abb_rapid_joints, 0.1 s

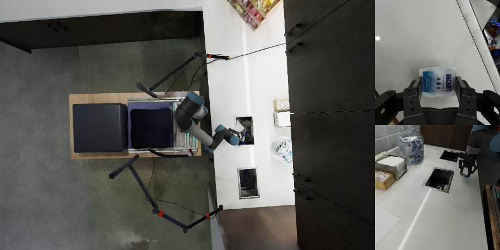R joints -220 -101 137 -126 -90 -106, 341 -112 55, -1 0 -100, 91 -41 0, 44. Camera -7 65 1994, 0 -3 -100, 100 -1 0
MoveAbsJ [-219.9,-101.1,137.4,-126.2,-90.1,-105.8], vmax, fine, tool0;
g_MoveTo 44.0;

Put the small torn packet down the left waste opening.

MoveAbsJ [-211.0,-91.3,129.3,-127.9,-90.2,-123.0], vmax, fine, tool0;
g_MoveTo 5.3;
